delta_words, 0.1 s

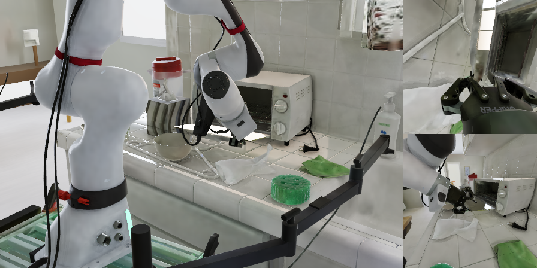R 127 454 1333, 27 63 73, 23 -78 58, 50. Camera 529, 0 32 95, 100 1 0

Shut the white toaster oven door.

R right 11 up 75 away 16 tipaway 12 ccw 1 tipright 5 close 1
